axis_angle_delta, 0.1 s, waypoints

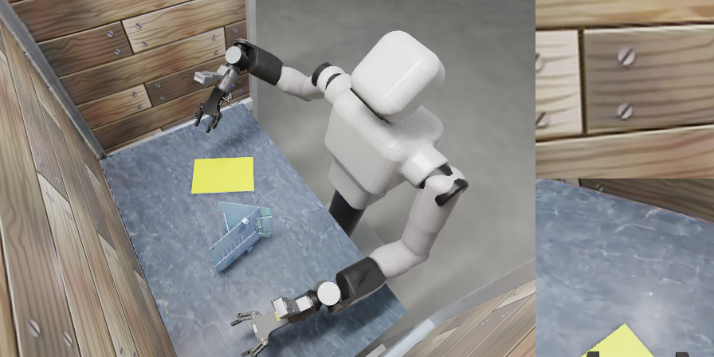R 369 -421 260, 75 33 -58, 38 -92 -3, 45. L 570 218 136, 95 -14 -27, -14 -99 2, 70. Camera 570 357 1075, -29 -48 -83, -86 51 0

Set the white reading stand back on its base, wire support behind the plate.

right position: 0.8 1.4 -0.1; rotation: -0.27 0.31 -0.91 0.9; gripper: 4.4
